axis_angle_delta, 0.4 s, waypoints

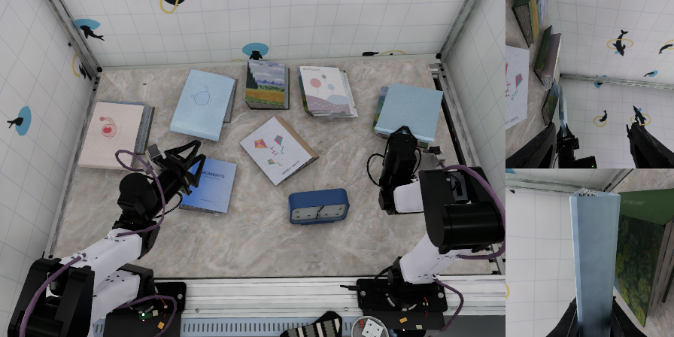R 389 -359 106, 89 -39 -24, -27 -1 -96, 17. L 296 162 191, 80 -60 -1, 8 9 99, 52. Camera -172 -7 943, 49 5 -87, 0 -100 -5

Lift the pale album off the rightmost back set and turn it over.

right position: 0.3 1.8 2.4; rotation: -0.68 -0.44 0.59 8.5; gripper: 0.0
left position: -0.7 -0.8 -0.2; rotation: 0.53 0.11 -0.84 2.9; gripper: 5.3
